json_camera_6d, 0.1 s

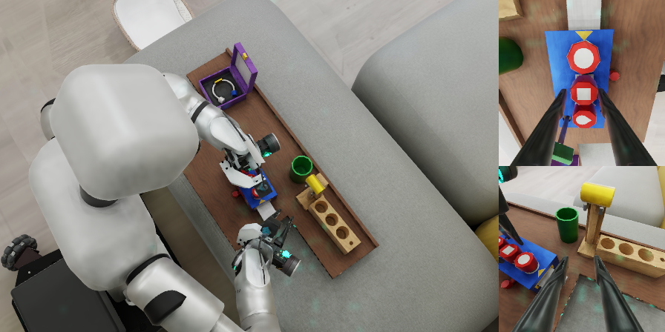R 75 111 1003, 52 -62 59, 84 50 -22, 28. L 2 28 1074, 13 45 88, -87 48 -12, 36. Camera 1145, 0 -30 -95
{"right": {"position": [0.075, 0.111, 1.003], "rotation": [0.154, -0.609, -0.778, 0.838, 0.497, -0.224], "gripper": 0.028}, "left": {"position": [0.002, 0.028, 1.074], "rotation": [0.478, 0.752, -0.454, -0.868, 0.482, -0.116], "gripper": 0.036}}

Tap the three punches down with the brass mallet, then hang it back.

{"right": {"position": [0.084, 0.096, 1.015], "rotation": [0.150, -0.486, -0.861, 0.717, 0.653, -0.243], "gripper": 0.029}, "left": {"position": [-0.001, 0.019, 1.055], "rotation": [0.481, 0.750, -0.454, -0.867, 0.484, -0.119], "gripper": 0.036}}
